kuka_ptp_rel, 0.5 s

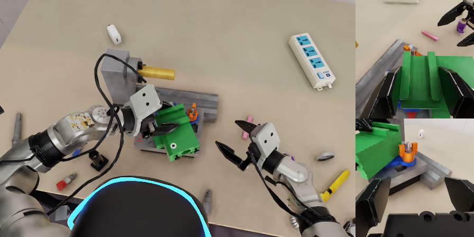R joints -46 -55 61 24 64 -19 42, 349 -74 92, 44 87 -22, 89 -45 -1, 70. L joints -49 57 -33 -15 -62 40 -13, 337 62 131, 55 -68 -48, -79 -61 -3, 47. Camera 46 -38 710, 44 13 -89, 28 -96 0

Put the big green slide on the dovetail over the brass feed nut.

R: GRIP(70.0)
L: PTP_REL {A1 -1.34, A2 -0.21, A3 -0.43, A4 3.90, A5 1.81, A6 -1.03, A7 -3.61}
L: GRIP(45.1)
